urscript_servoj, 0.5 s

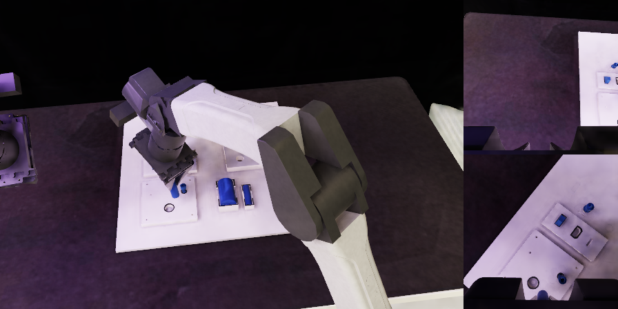R joints 31 123 105 -47 1 -1, 410 -3 82, 36 21 -91, 52 -85 1, 13. L joints -4 87 78 -41 -3 -3, 378 227 192, 64 0 -77, 0 -100 0, 25. Camera -128 -10 731, 67 -14 -73, -21 -98 -1
servoj([0.5437, 2.1502, 1.8264, -0.8160, 0.0094, -0.0093]) # right
rq_move(211) # right
servoj([-0.0728, 1.5143, 1.3604, -0.7239, -0.0490, -0.0547]) # left
rq_move(169) # left

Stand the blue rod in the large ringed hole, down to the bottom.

servoj([0.5668, 2.1643, 1.7811, -0.7500, 0.0109, -0.0008]) # right
rq_move(255) # right
